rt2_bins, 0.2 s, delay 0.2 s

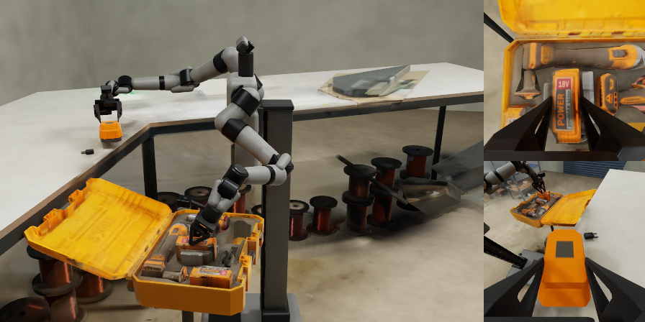R 594 -74 1136, -22 83 -51, 97 25 0, 68. L 200 603 944, 52 -11 -85, -20 -98 0, 47. Base. Camera 77 2059 1728, -1 -94 -34, -100 2 0

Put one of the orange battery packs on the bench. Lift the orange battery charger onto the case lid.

0 127 130 127 131 127 130 179 128 127 124 127 128 129 243 128 128 128
